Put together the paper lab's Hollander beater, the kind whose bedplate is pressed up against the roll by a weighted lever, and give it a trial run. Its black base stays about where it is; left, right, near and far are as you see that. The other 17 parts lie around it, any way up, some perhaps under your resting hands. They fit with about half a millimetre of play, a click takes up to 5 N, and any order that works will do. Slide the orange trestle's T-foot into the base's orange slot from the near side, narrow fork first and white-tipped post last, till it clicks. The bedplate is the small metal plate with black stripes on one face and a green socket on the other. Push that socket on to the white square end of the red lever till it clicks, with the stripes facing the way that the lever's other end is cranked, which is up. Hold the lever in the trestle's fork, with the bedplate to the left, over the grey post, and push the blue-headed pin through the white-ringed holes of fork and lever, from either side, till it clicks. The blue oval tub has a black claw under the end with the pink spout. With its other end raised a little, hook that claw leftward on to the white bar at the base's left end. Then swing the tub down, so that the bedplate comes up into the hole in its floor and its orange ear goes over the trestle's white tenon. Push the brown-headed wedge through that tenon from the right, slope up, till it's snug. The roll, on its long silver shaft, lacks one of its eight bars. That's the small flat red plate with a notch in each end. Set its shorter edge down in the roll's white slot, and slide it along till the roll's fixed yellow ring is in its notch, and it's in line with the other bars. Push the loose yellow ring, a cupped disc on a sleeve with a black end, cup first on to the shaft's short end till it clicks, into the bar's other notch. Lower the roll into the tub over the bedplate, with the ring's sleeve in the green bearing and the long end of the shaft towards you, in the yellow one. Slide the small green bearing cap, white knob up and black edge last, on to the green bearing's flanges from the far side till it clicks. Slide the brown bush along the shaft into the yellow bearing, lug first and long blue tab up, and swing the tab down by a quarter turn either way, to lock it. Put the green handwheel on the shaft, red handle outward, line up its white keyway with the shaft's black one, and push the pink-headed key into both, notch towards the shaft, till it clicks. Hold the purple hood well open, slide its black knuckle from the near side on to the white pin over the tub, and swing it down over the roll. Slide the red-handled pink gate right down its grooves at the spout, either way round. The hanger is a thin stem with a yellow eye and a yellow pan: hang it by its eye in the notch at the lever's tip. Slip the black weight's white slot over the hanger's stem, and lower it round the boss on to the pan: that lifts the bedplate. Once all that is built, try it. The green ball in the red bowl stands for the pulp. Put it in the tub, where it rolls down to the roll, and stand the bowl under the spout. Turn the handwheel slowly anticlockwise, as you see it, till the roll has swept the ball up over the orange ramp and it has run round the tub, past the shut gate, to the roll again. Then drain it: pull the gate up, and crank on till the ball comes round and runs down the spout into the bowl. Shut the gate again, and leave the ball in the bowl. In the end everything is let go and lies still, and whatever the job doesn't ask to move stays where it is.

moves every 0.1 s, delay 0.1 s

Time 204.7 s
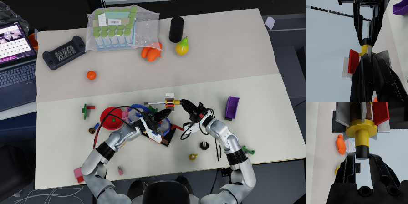C569 R528711332432518572493402518016e579710259 L519710321589500546509598483003e448711267

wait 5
R499499499500499500516
R499500499500499500516
R500500500500500501512
R506500504499503500500 L497501504
R506501504499503500500 L497501504
R505501502 L497500503
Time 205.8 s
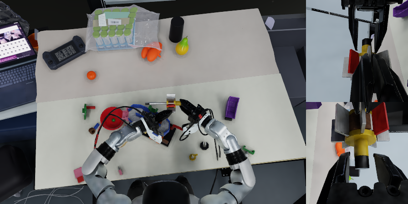C569 R527711331431517570493402517030e579710259 L520709320589500545509598482003e448711267

R504500501 L498500502
R508498494
R513498488
R522488479504500495500 L491490508491496493498
R528478474508499491500 L483480516481492486498
